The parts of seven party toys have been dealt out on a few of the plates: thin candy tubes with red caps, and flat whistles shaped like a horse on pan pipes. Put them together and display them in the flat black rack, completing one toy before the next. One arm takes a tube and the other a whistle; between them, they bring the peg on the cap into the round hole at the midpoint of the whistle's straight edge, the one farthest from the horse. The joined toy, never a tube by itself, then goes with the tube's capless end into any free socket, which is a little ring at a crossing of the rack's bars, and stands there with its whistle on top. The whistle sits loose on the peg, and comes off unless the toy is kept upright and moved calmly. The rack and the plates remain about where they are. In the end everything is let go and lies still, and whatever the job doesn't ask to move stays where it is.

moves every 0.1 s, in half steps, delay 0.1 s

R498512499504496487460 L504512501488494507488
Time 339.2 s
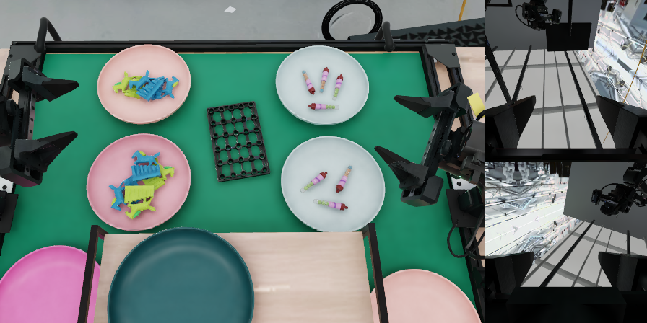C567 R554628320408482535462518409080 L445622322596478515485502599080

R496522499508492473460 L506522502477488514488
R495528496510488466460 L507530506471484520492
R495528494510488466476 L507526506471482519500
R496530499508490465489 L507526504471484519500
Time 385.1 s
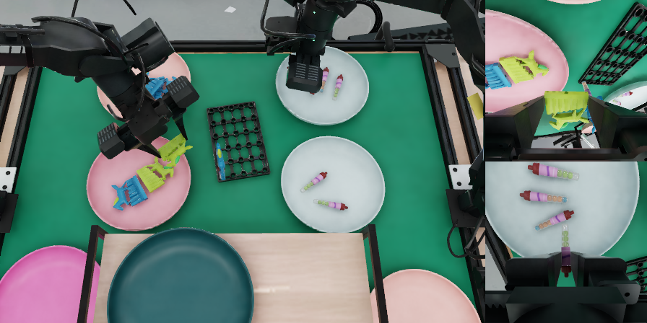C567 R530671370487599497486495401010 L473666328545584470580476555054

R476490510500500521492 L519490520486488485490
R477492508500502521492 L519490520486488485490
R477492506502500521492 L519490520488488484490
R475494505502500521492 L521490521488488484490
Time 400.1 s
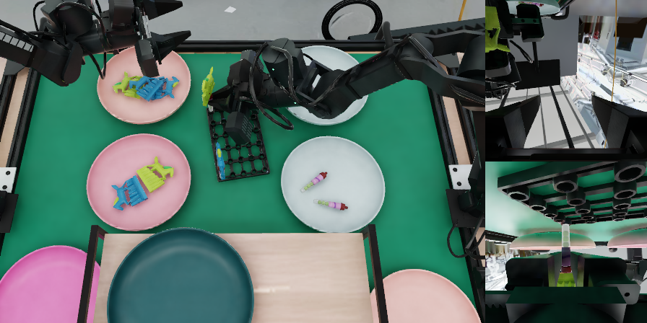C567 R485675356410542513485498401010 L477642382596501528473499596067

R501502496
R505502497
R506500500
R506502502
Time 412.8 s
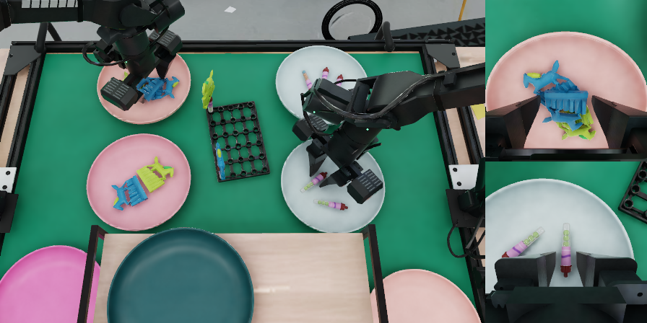C567 R539685317468592477439499580024 L455681368503600501446502416067

R500500500499500502476 L500500500500500500460
R500500500500500500488 L500500500500500500460
R502500501498500499492 L500500500500500500460
R500498500500500500492 L500500500500500500460
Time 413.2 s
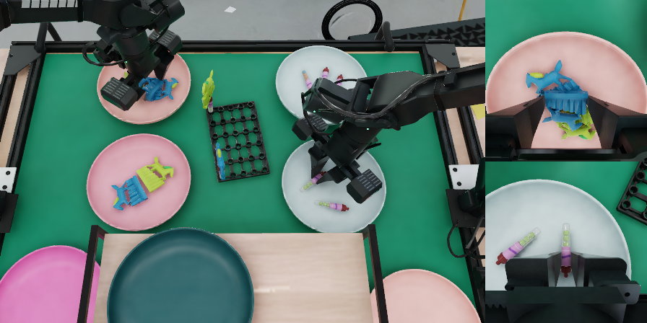C567 R539684317468592477440499580010 L455681368503600501446502416054

R500500500500500500492 L500500500500500500460
hold
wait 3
R498488501504496501492 L500488500504504499490
R497476503507492504492 L502476499507508498490
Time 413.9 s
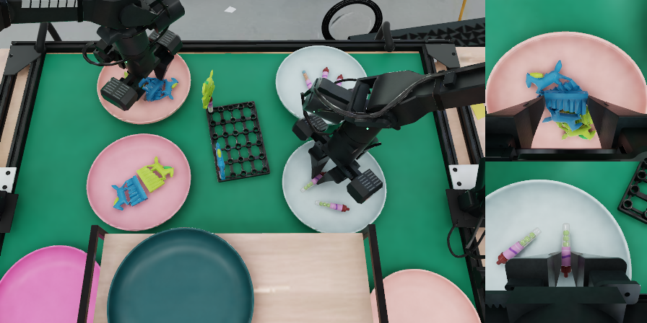C567 R539684317468592476439499580010 L455681368503600501446503416054

R494468505511490505492 L504470499509510497490
R494470505511490505492 L504472499509510497490
R489474509515484507492 L506476500516514496490
R486476512520480508492 L513474500521520494490
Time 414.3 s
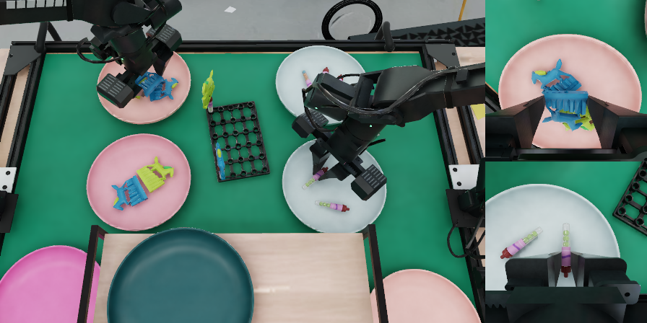C567 R538679318468593481433492574010 L455675368506600508440510421054

R482476518524476511492 L517476499525522493490
R482480520522476511492 L517476499525522493490
R480480519522478511492 L519476499523524492490
R480480519524478509492 L519476499523524492490
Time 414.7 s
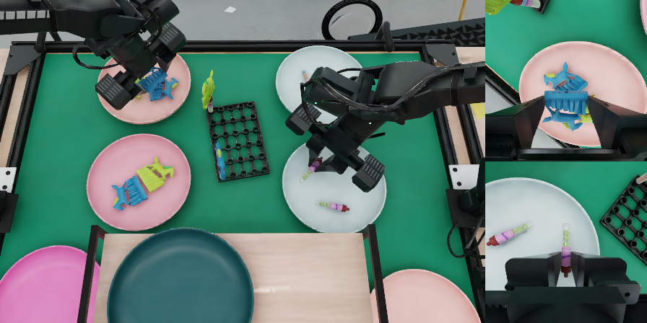C567 R535676321464593489423477559010 L459671367514596523429525434054

R479480521524478509492 L520478498525524495490
R480480519522476511492 L519478499525522495490
R479482521522476511492 L521476498523522492490
R479482521524478511492 L521478498523522492490
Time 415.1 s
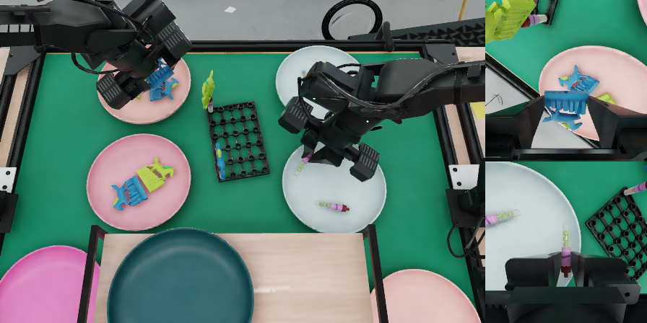C567 R531673325460592497416465542010 L463667367523591535421538452054

R479482521524478509492 L521478498523522492490
R480482519522478509492 L521478498525522493490
R478482518522476511492 L521478500525522493490
R479484521524476511492 L520478498523524492490
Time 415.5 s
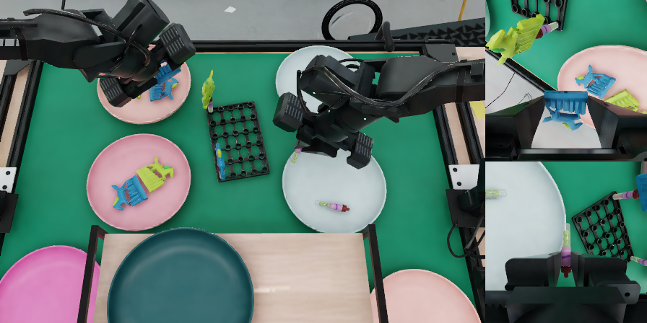C567 R527670329454589504414455522010 L467663367534583545418549472054

R479484521524476509492 L522476496523524492490
R480482519522478509492 L521476498525522495490
R480480519522478511492 L522476496525522495490
R479482521524478511492 L520476498525522493490
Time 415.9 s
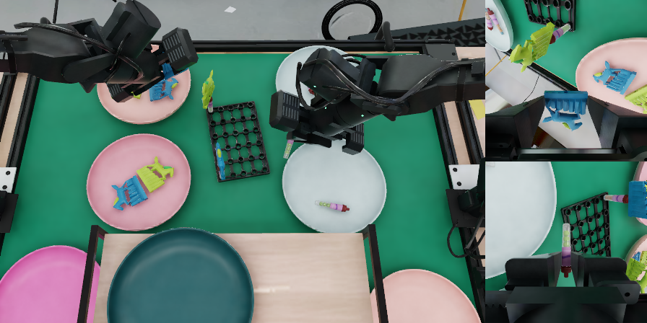C567 R524667333448585509415448500010 L472659366545573551417555494054

R477482520524476509492 L522478496523524492490
R480482519522478509492 L521478498523524492490
R480482519522478509492 L522476496523522492490
R480484519522478509492 L522476496525522493490
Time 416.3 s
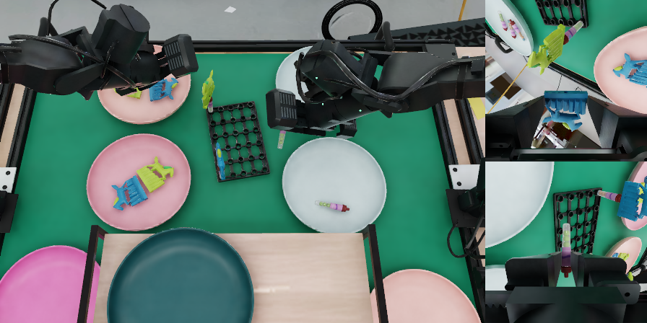C567 R520664337441580513420445478010 L476655366558562553421559516054

R479484521524476511492 L522476496525522493490
R480484519524476511492 L523478494525524493490
R480484519522476509492 L520478496525522495490
R480484517522476509492 L521478494523522494490
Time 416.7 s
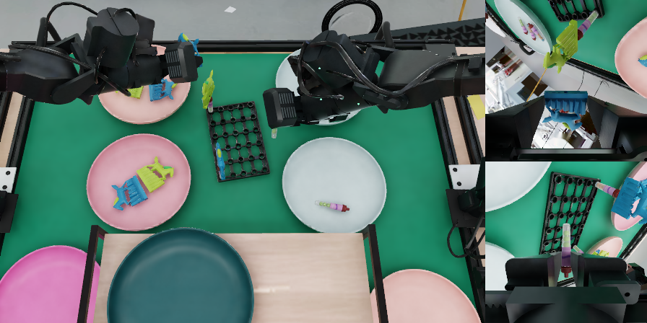C567 R516662341434574515428445457010 L480651365569550552428558539054

R480482519524478509492 L523476494523522492490
R480482519524478509492 L522478496525524493490
R480482517522476509492 L520478496525524493490
R480480517522476511492 L520478496525522495490
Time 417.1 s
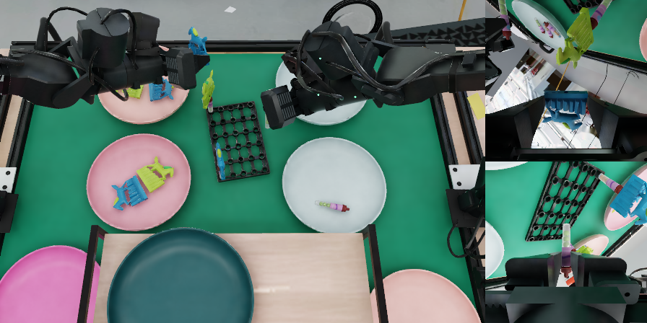C567 R512660344428568515440449438010 L485646364579538547439554559054

R480480519524476511492 L521478494523522494490
R480482519524478509492 L521478494523522492490
R480482519524478509492 L520478496525524493490
R480480519522476509492 L520478496525524493490
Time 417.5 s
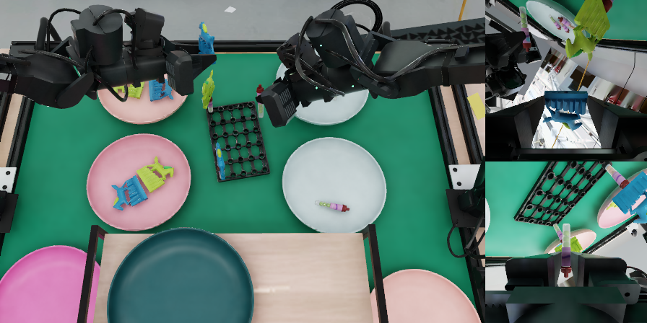C567 R509657348422561513454457422010 L489642363588527539452546575054

R480480517522476509492 L520476496525522493490
R480478517524476509492 L521474494525522493490
R480480517524478511492 L521476494525522495490
R480480517524478511492 L521476494525524495490
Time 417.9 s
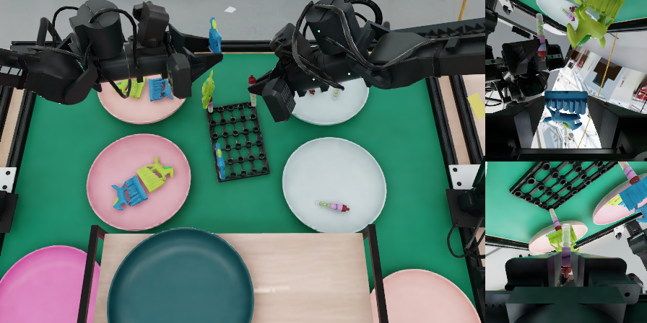C567 R505654351417555508471468410010 L493638362594517528468534588054

R482480518522476509492 L521476494523524492490
R482480518522476509492 L518476495523522492490
R483478516524476509492 L516476494525522493490
R481478513524478509492 L516474494525522493490
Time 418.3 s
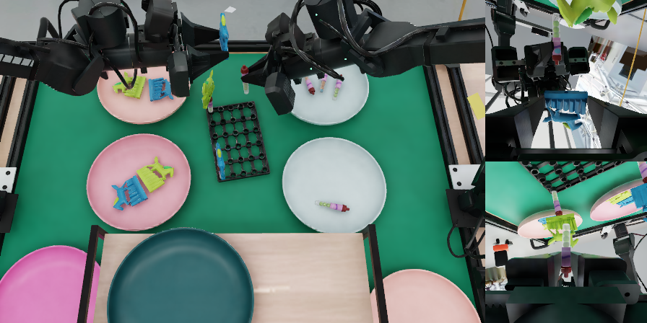C567 R502651355413549502487480403010 L497634361599509514484521596054

R483474514524478509492 L516476494525522493490
R483474514524476509492 L516474494525522493490
R486472512522476509492 L512474495523522494490
R489472507520478508492 L509472497523522494490
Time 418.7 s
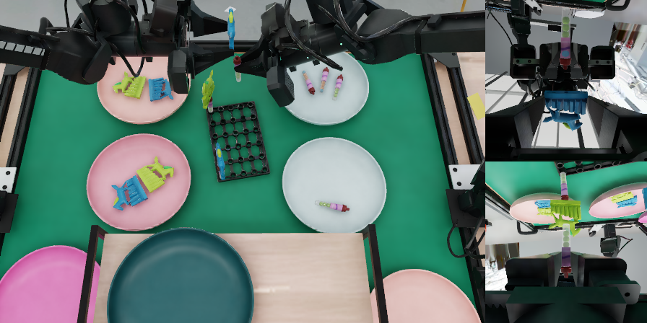C567 R498647357410544494505496400010 L500629360600503499500505600054

R495480503513488506492 L505482497514514496490
R498492499505496504492 L502494499505504497490
hold
hold
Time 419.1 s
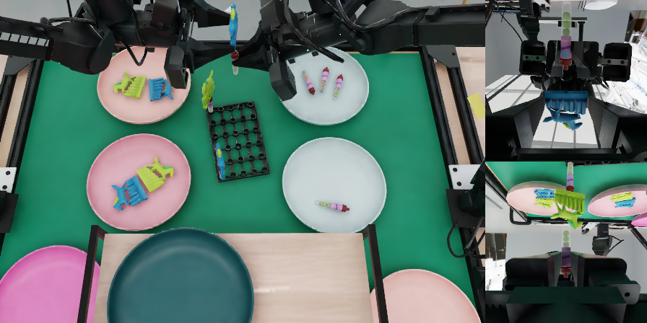C567 R498645358410542492510501400010 L501627360600501493507499600054

R499496502
R499496502
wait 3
R500490500
R500482500
R499478502
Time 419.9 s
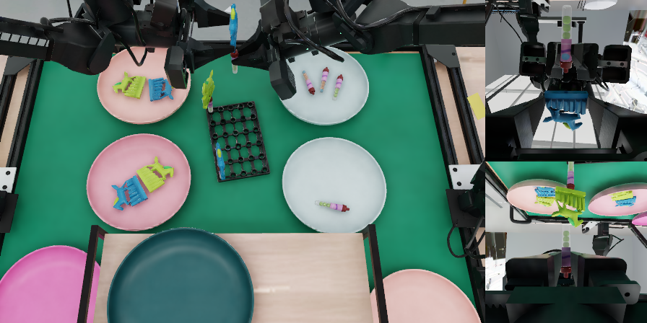C567 R498643358410542492510502400010 L501627360600501494506499600054

R502478501
R500478500498500499492
R501478502
R501484502
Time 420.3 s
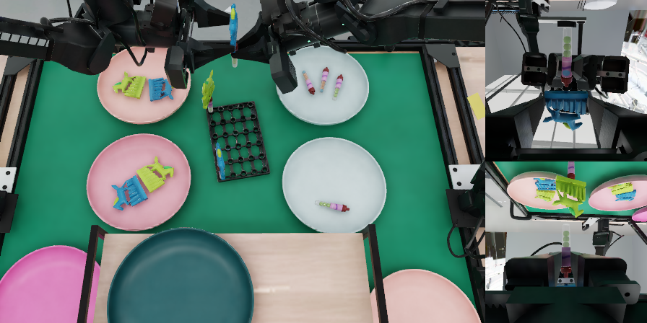C567 R498639358410542491510501400010 L501627360600501494506499600054

R499490502
R502496499
R505498497
R504498495
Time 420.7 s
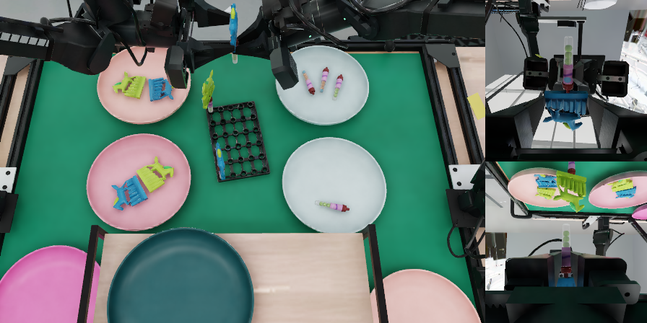C567 R498637359410542492510501400010 L501626360600500494506499600054

R498498491
R495500494
R492500498
R495498503
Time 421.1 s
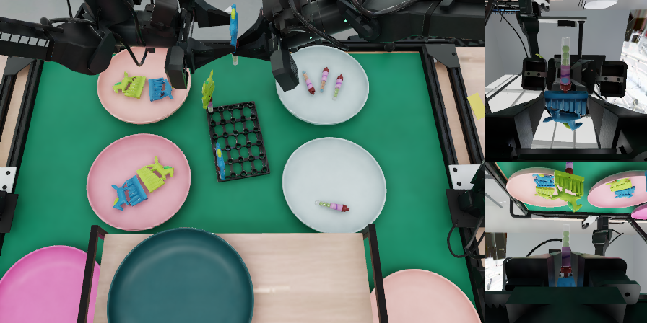C567 R498637358410542492510501400010 L501626360600500493507499600054

R496498505
R501498504
R503496505
R504496501
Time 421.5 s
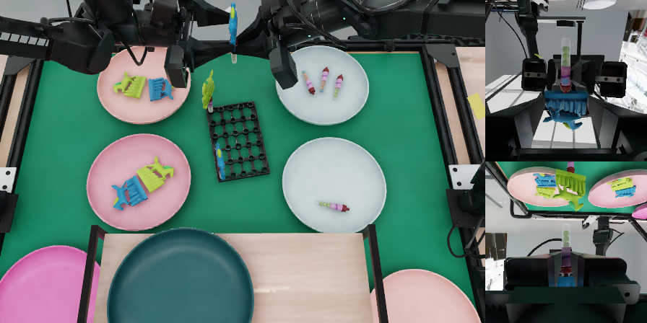C567 R498637359410542491510500400010 L501626360600500494506499600054

R503496497
R502496494
R499498496
R498496499
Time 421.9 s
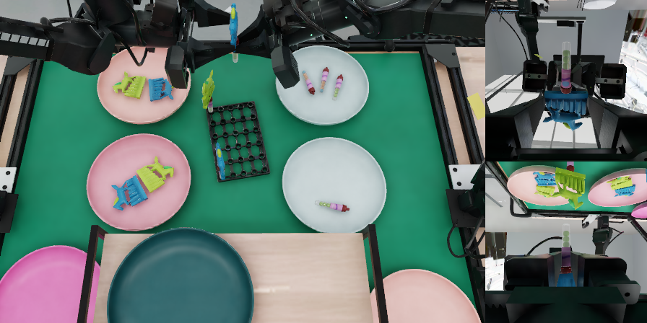C567 R498636358410542492510501400010 L501626360600500494506499600054

R499494502
hold
hold
hold
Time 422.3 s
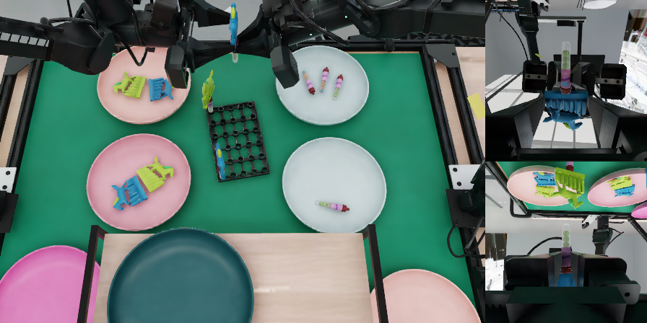C567 R498636358410542491510500400010 L501626360600500494506499600054

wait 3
L500502500499500502515
L500500500499500502515
L500500500500500500513
hold
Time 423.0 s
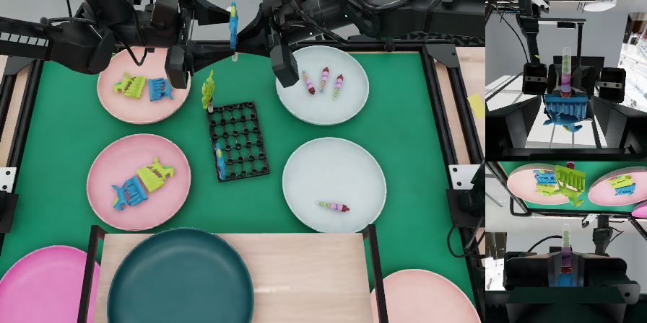C567 R498635358410542491510501400010 L501627360600501494506500600067

hold
hold
hold
L489492501
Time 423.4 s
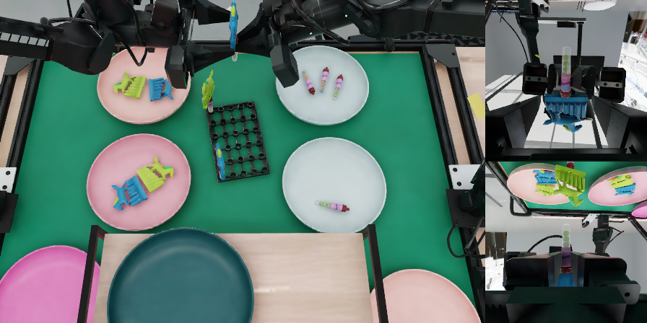C567 R498635358410542491510501400010 L501627360600501494506500600067

L481486501
L477484501
L477486501
L477486501
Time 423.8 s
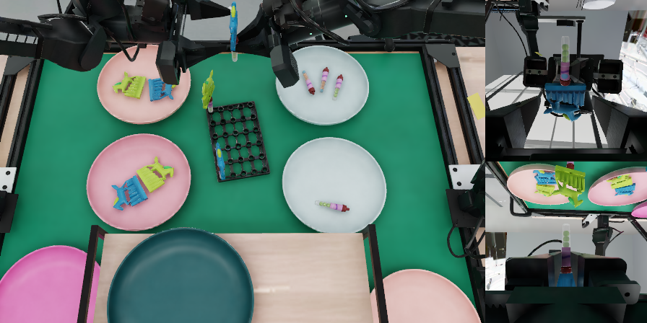C567 R498635358410542491510501400010 L497624360600501494506499600067

L477484501
L485490500
L494496498
hold
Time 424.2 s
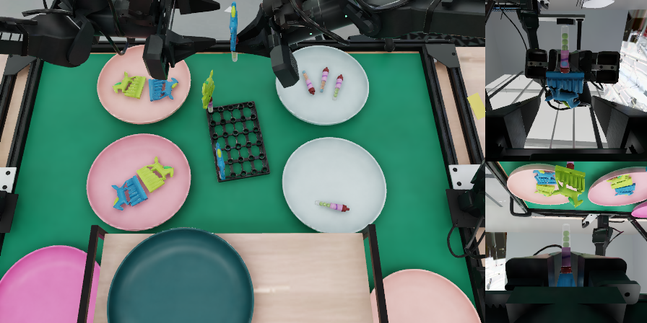C567 R498635358410542491510501400010 L493622360600501494506499600067

hold
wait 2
L485500502
L457502504
L448504505501500502500
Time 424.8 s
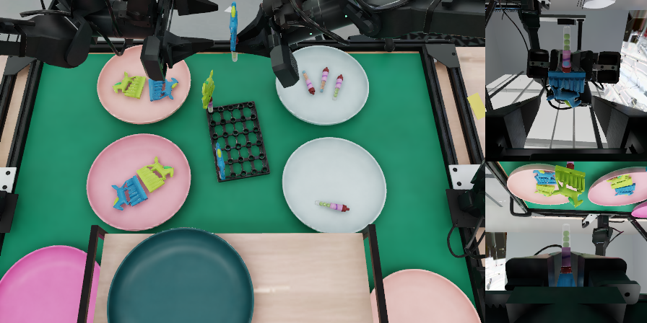C567 R498635358410542491510501400010 L490622361600501494506500600067

L471502500
L494500498
hold
hold
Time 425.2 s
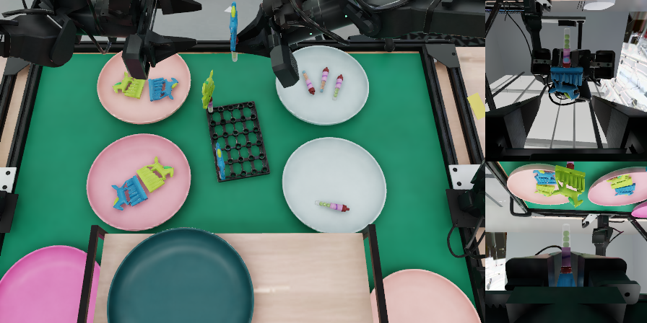C567 R498635358410542491510501400010 L486622361600502493507499600067

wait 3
R496512501
R488540505
R483574509498504499492
R481602509
R484616504498506501492
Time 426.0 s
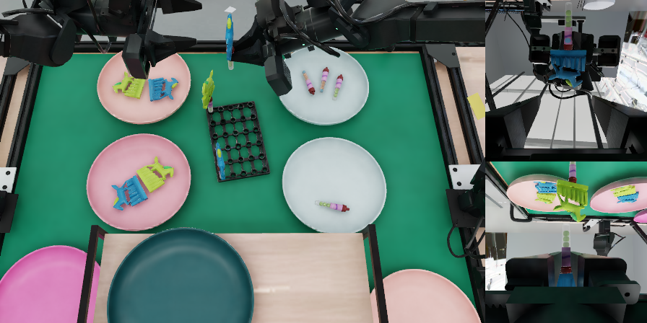C567 R495648359410542493508500400010 L486622361600501493507499600067

R490614499499506502492
R498604493500506500492
R504582493500506500492
R506552495
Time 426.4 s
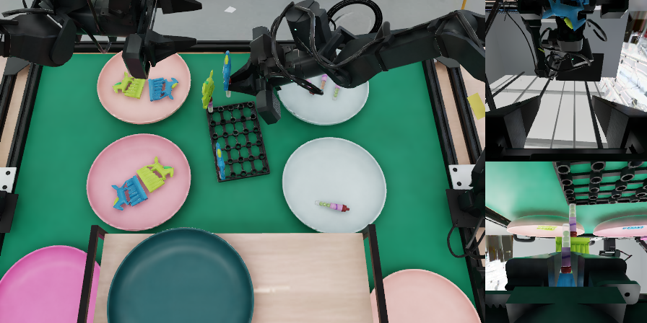C567 R495669358409542496504500400010 L486622361600501493507499600067

R503520497
hold
hold
hold
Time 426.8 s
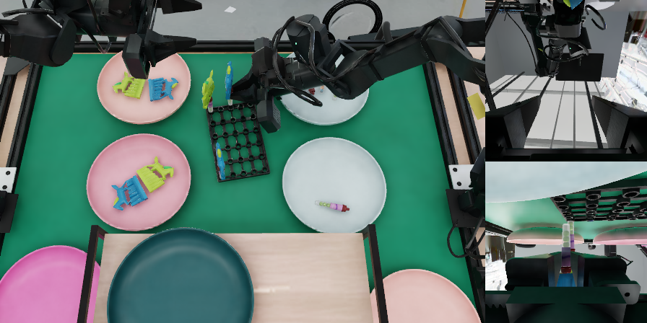C567 R495672358409542497504500400010 L486622361600502493507499600067

hold
R499508502
R499512502
R501512504
R501514502
R502510501
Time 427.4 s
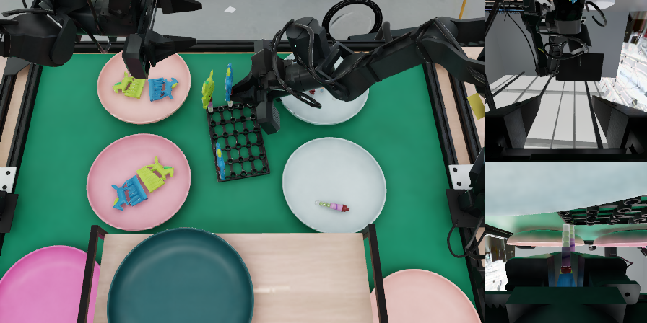C567 R495674358409541497503500400010 L486622361600502493507499600067

R502510501
R498506499
R494502498
R497502495
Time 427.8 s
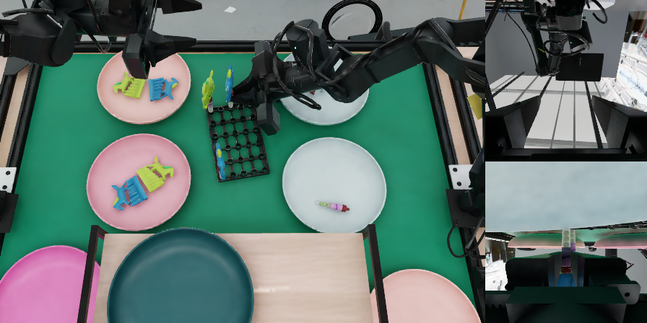C567 R495675358409541497504500400010 L486622361600502493507499600067

R500500494
R505502497
R507502498
R506502502
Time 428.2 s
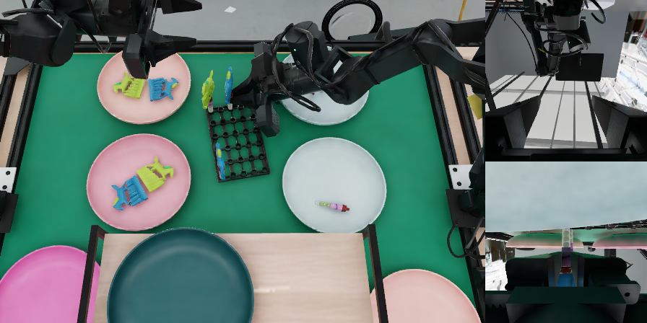C567 R495675357409542497503500400010 L486622361600502493507499600067

R503502505
R498502506
R494502505
R496502499
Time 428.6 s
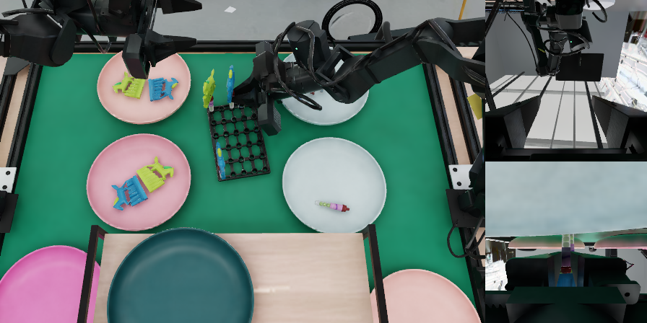C567 R495675358409541497503500400010 L486622361600502493507499600067

R497502497
R499506498
R501508498
R501506498
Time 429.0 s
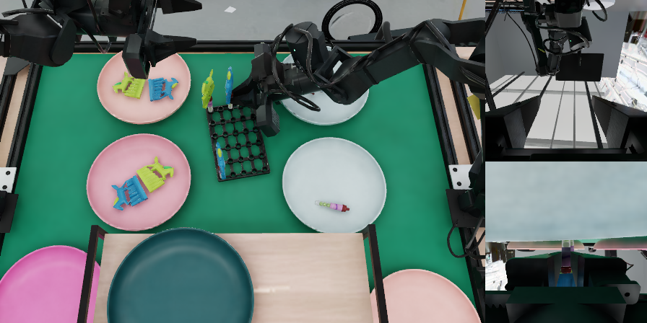C567 R495676358409541497504500400010 L486622361600502493507499600067

hold
hold
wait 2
R500500500498500499516
R500500500498500499516
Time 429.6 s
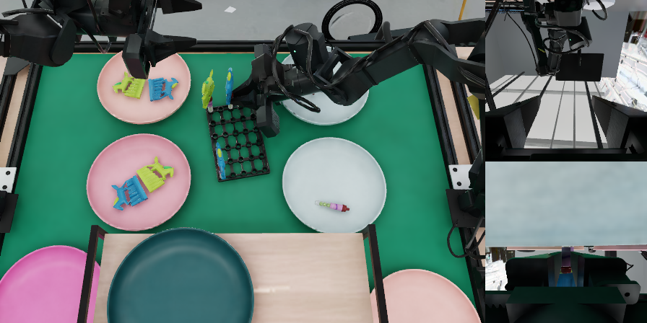C567 R495677358409541497503500400011 L486622361600502493507499600067

R499498502500500500513
hold
hold
hold
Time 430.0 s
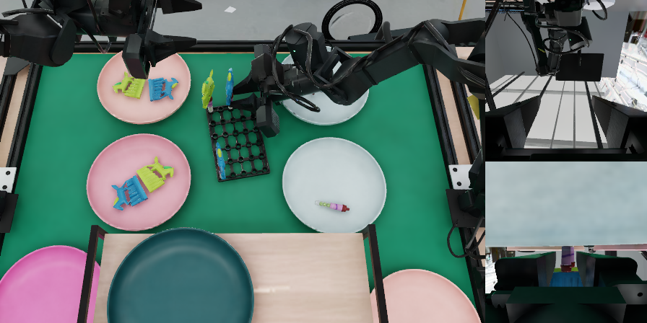C567 R495677358409542497503499400024 L486622361600502493507499600067

hold
R508496500
R516494501
R521490500
R518490501
R517492499
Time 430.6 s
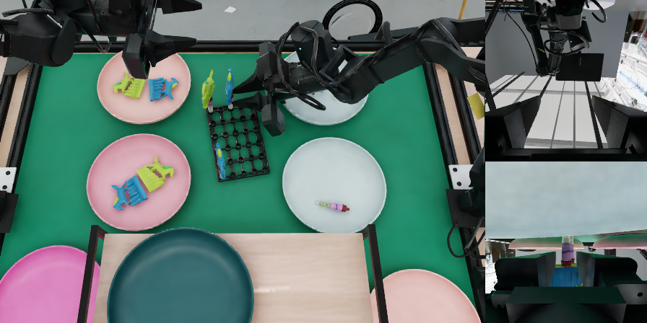C567 R498675358409542496503499400024 L486622361600502493507499600067

R515492500
R519490499
R523486501
R525484499
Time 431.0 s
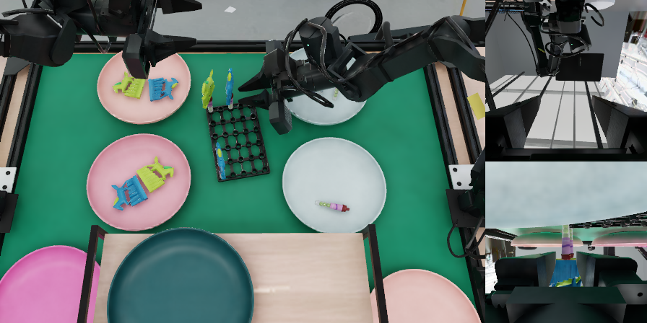C567 R502673358409541497503499400024 L486622361600502493507499600067

R523484499
R516490501
R510494501
R504498499
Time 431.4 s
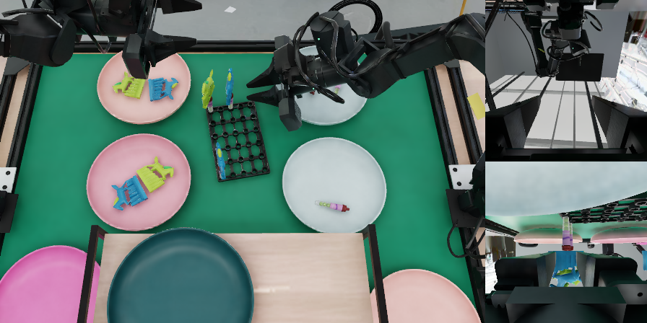C567 R505670358409541497503499400024 L486622361600502493507499600067

hold
hold
hold
R509500505492508493500 L495512503500498508500
R520502510483516487500 L490522505499498518500
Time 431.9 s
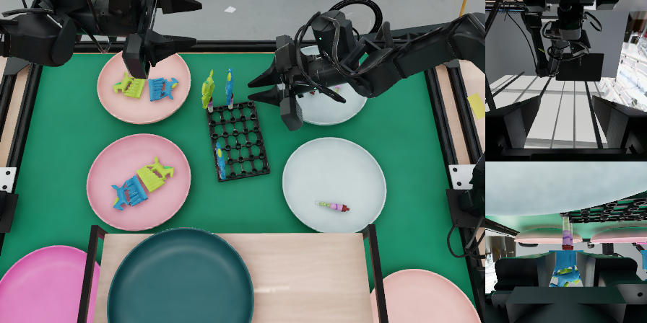C567 R506670358409542497503498400024 L486622361600503493507500600067

R526504512479522485500 L486526506499498525500
R526502512479522485500 L486526506499496525500
R524502509479520485500 L488526507499496525500
R526502512479520485500 L488526507499496525500
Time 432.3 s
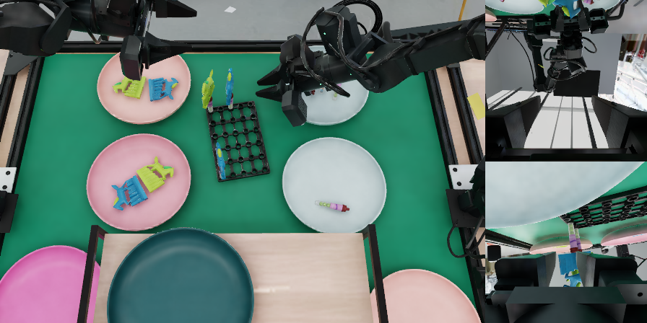C567 R511670360415552503487484402024 L483628362598520496504502600067

R524502511479522485500 L485524508499496525500
R526502512480522483500 L486524506499496525500
R526500512480520483500 L485526508499496525500
R526500510479520485500 L485526508499498525500
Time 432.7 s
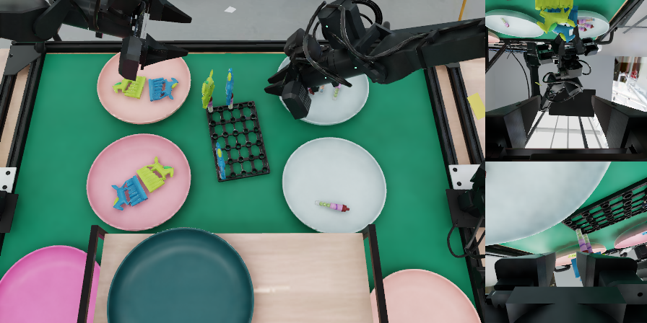C567 R516671363422562507470473408024 L480633363593537497502503600067

R524500509479522485500 L486524506497498524500
R524502509479522485500 L486526506497496524500
R524500509479520485500 L486526506499496525500
R526500512479520485500 L486528506499496525500
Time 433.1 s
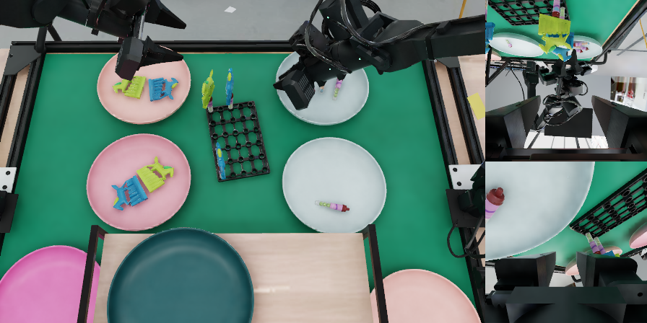C567 R521671365430571509454465418024 L477638364585552498499505600067

R526500512479520485500 L486526506499496525500
R526502510479522485500 L485528508499496525500
R524500509479522485500 L486526506499498525500
R526500510479522485500 L485526508499498525500
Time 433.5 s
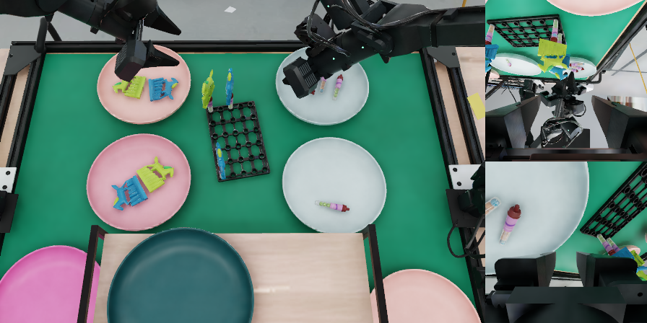C567 R526670367439579508439460431024 L474644365575566499496505600067

R526500510479520485500 L484526506499496525500
R526502510480520483500 L484528506496496526500
R526502510480522483500 L486526506496496526500
R526502510479522485500 L485526508499496525500
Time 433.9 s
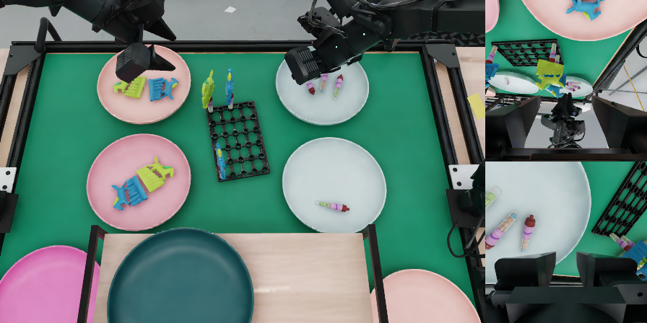C567 R532670369449586505426459447024 L471649366562578499493507600067

R526502510479520485500 L485526508499496525500
R524502509479520485500 L484526506499498525500
R527502508479522485500 L484524506499498525500
R527502508479522485500 L486526506499498525500
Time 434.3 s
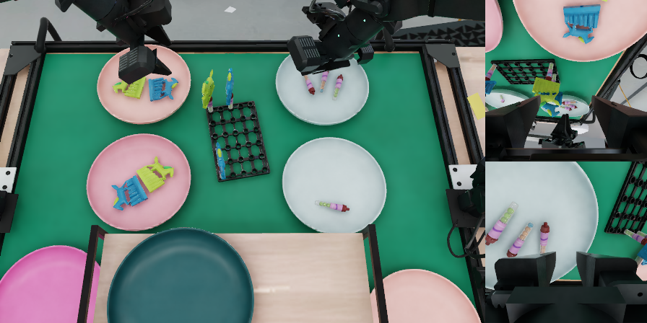C567 R537671370458591499415461464024 L468654367548588499491506599067

R527502508480520483500 L486526506499496525500
R524502509480520483500 L484526506499496525500
R525502508479522485500 L484526504497496524500
R527502508479522485500 L486524506497496524500
